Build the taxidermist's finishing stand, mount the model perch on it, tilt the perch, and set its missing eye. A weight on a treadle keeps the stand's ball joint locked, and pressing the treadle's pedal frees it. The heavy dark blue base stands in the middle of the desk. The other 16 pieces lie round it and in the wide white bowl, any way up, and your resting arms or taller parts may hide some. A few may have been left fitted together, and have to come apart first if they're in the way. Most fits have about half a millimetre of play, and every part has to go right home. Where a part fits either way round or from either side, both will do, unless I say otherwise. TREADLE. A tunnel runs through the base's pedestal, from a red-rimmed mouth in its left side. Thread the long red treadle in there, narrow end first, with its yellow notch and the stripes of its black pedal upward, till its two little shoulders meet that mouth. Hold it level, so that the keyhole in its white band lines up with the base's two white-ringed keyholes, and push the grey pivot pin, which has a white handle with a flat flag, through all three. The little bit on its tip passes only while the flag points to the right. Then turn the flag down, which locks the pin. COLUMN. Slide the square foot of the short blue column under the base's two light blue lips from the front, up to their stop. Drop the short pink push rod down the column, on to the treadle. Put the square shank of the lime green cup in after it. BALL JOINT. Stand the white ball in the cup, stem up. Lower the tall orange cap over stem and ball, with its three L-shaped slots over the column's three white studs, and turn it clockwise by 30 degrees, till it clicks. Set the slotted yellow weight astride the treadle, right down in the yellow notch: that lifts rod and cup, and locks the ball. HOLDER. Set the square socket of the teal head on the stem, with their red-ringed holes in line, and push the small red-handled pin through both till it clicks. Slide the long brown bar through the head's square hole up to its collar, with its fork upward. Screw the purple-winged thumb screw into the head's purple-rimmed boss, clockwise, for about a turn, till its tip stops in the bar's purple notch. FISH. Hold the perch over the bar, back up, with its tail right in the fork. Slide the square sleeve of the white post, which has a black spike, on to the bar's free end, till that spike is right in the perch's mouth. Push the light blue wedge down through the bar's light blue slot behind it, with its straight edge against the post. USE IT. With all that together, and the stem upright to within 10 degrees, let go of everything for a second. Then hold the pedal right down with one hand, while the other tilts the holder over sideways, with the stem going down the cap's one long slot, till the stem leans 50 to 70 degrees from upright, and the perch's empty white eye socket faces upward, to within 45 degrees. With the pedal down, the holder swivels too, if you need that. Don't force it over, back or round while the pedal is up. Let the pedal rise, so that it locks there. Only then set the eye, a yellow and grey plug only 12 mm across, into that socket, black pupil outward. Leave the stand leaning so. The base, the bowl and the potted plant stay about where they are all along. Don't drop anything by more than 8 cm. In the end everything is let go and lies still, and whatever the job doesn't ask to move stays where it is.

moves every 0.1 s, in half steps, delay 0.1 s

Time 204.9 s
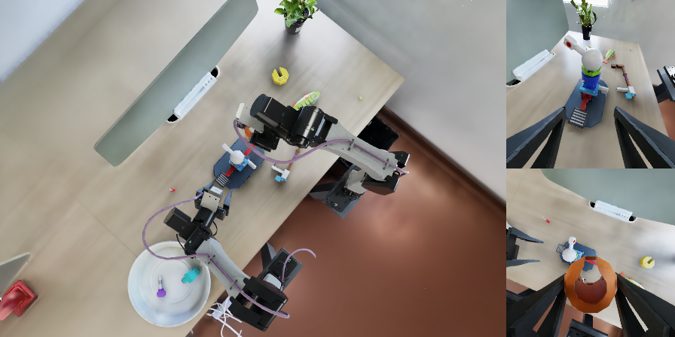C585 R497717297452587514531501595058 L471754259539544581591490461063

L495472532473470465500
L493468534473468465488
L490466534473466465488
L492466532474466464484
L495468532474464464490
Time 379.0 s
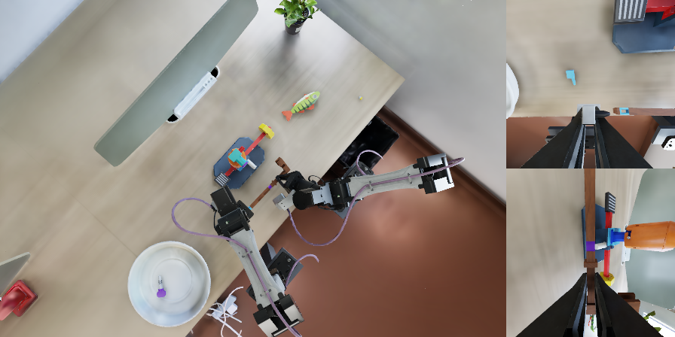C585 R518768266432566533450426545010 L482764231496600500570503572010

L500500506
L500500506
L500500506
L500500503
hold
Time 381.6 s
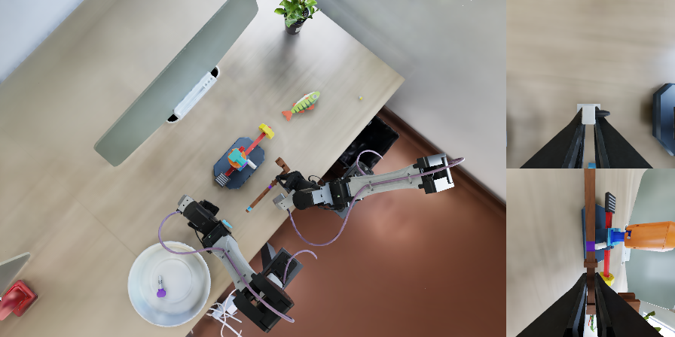C585 R518768266432566533450426545010 L443781238455583532557499582010

L443498509513492526500
L449506507511492523500
L456508508511494520500
L460512507511494520500
L466508505507494516500
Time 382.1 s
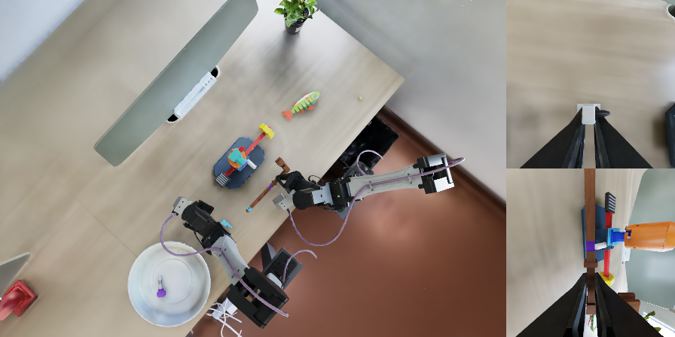C585 R518768266432566533450426545010 L437784239445575536554499584010

L473506506505496514500
L476504509505496511500
L480512505504496510500
L483518502501496507500
L484518501501496507500
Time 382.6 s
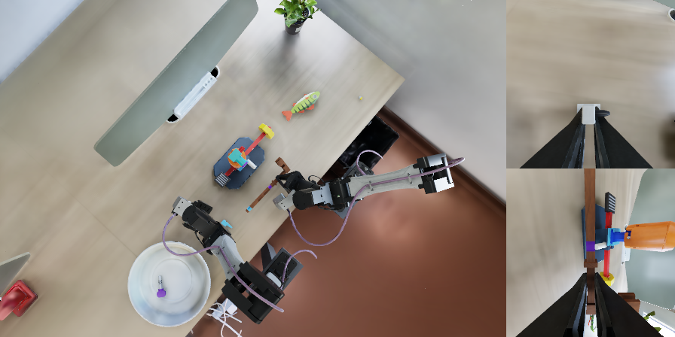C585 R518768266432566533450426545010 L435786239443573537553499585010

L484510504501496507500
L484504504501496507500
L486504502500496506500
L487504501500498506500
L487504501501498504500
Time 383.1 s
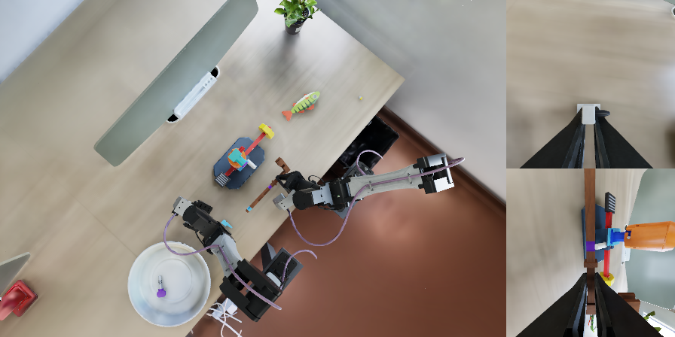C585 R518768266432566533450426545010 L435786239442573537553499585010

L487504501501498504500
L490504501
L494504500
L496504498
hold
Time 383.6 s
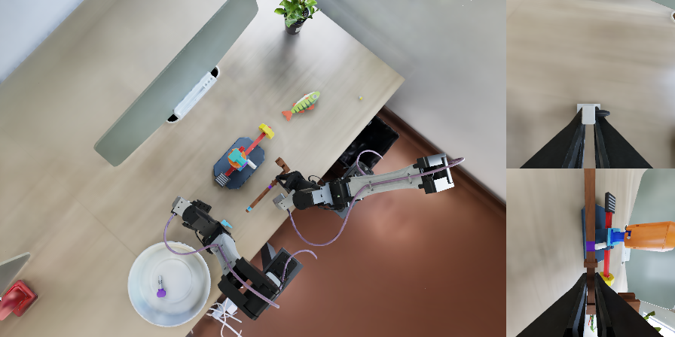C585 R518768266432566533450426545010 L433787240440571537552499585010

L500504497
L501504499
L501504499
L503504497
L501504499
L501502499
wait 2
L501502499
hold
L503502497
hold
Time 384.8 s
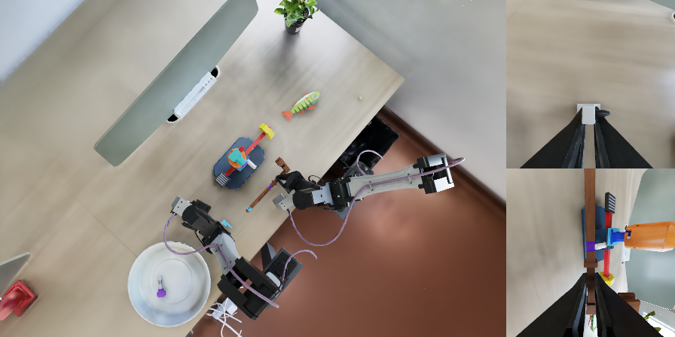C585 R518768266432566533450426545010 L433787240440571537552500585010

hold
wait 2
L501502499500500500531
L501502499500498500531
L499498501501500501517
L496492507
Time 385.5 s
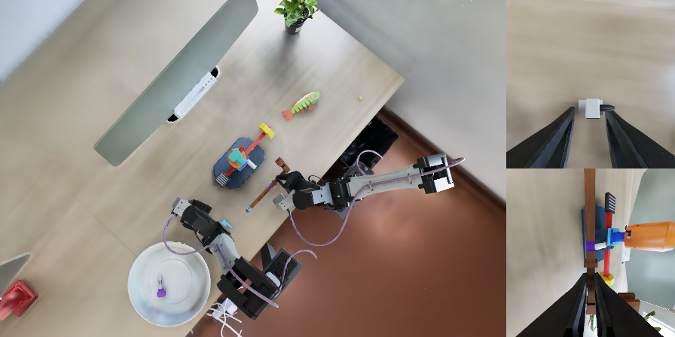C585 R518768266432566533450426545010 L434788239441573535552500585040

L496490507504500504500
L496490507504500504500
L496490507504500504500
L496490507
L497492506
L498494504
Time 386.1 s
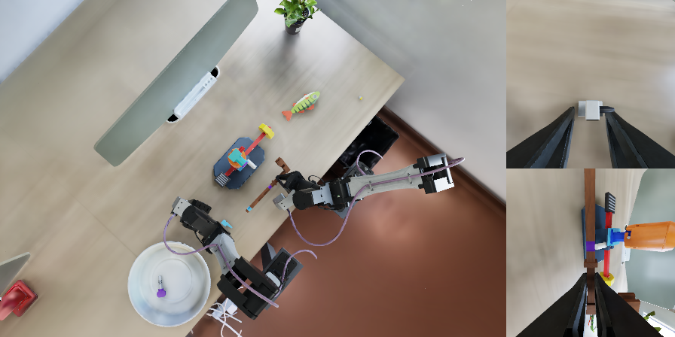C585 R518768266432566533450426545010 L433787239440572536552500585040

L500496503
hold
hold
R501494524497500503491 L520486489
R500488550494502505491 L540472479
R505476572497500511491 L557450479500500500506
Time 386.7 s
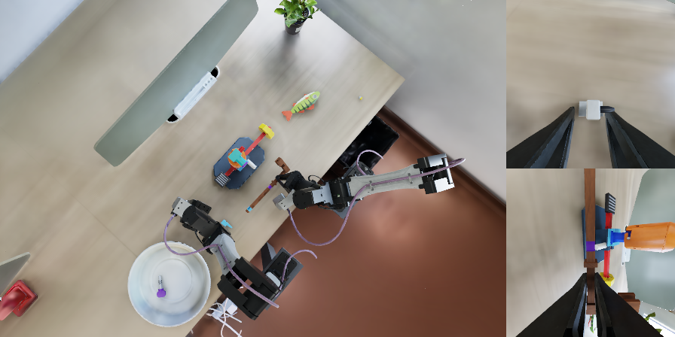C585 R518766269432565533452426547010 L435787237440572536551500586040

R510476573500494514491 L563434488500502500506
R512482560504488513491 L561438492
R514480553509484513491 L557446502496504496515
R514474547514482515491 L553454510492506491515
R517468550518482516491 L550452522492506491508
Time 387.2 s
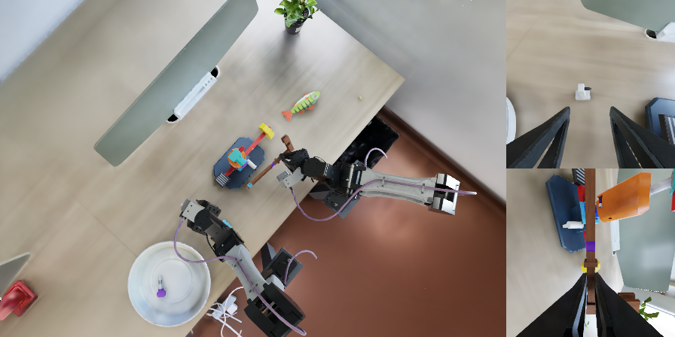C585 R521759287427556538464420548010 L445772238439568540555500584059

R510476529515482513491 L532456519495504494500
R508478523518482511491 L528442524497504497500
R509476522521482511491 L529436525497504497500
R514468533525486515491 L536422532497506500500
R510474526522490512491 L526434525
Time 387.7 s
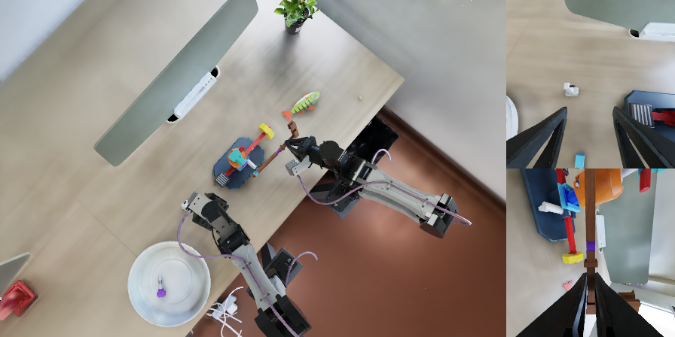C585 R525753296421545541470413538010 L451764244442570542559500581060

R504472519522488512491 L529434519500504500500
R499468520524488511491 L535436514497504500500
R505462531528490512491 L542424521499506499500
R505470526524492511491 L532430517
R496456531529492514491 L542416518500506500500
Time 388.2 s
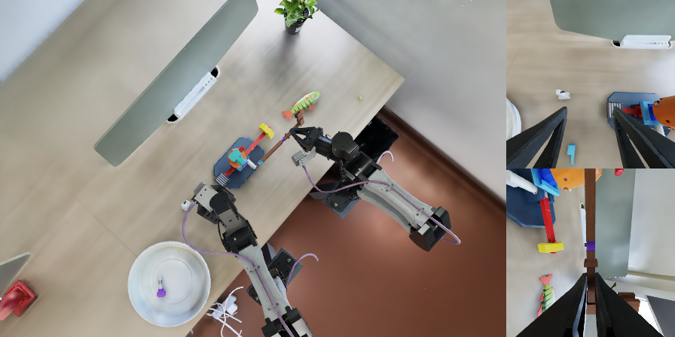C585 R528744305418530548478405522010 L458749252444568547564500577060

R489446541533492518491 L556404519497508500500
R483446546532492519491 L564398525499510501500
R477442543530492521491 L559398519501508501500
R472438532530492521491 L551418507497504500500
R477444519525492518491 L535448497493502498500
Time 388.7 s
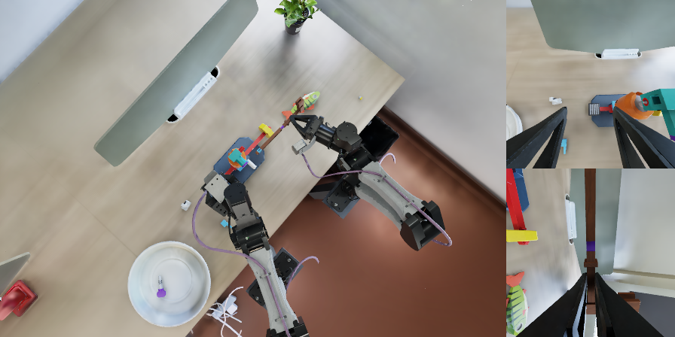C585 R525740313415519549484402511010 L468733259446566553569499572060

R478440518526494519491 L537450504494502500500
R477440522523496519491 L541452511494504500500
R474442527523496519491 L550444524494506500500
R478448520521498516491 L536454518
R477452508519498515491 L535458520494502500500
